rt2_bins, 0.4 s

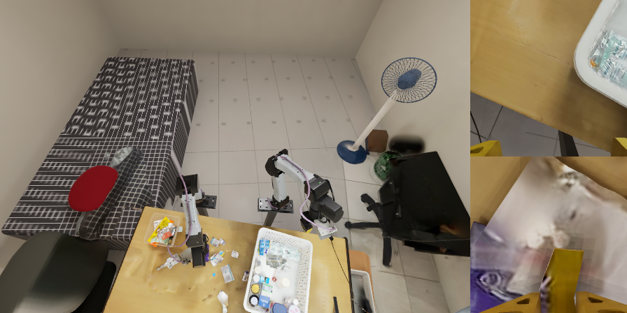R 286 -178 22, 3 -7 -100, -77 -64 2, 18. L 198 354 265, 40 14 -91, 33 -94 0, 55. Camera 482 18 1269, -54 -3 -84, -6 100 0

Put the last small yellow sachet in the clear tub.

0 112 104 158 128 128 128 217 128 128 128 128 128 128 106
